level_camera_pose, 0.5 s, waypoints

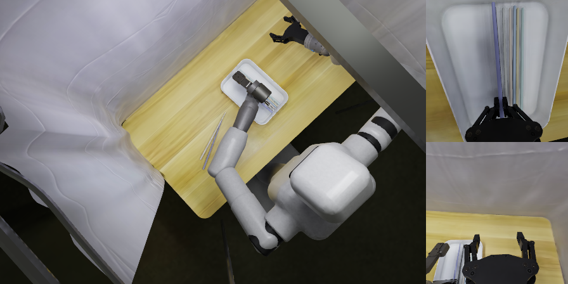R 249 1125 470, -61 58 54, 65 -2 76, 72. L 205 1416 263, 11 99 11, 68 -16 72, 6. Camera 1457, 0 100 4, 100 0 0
R562781368439558554565498576072 L551854316511599511568484572006

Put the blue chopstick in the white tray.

R562781368439559553565498576072 L551859315510599511568485572000
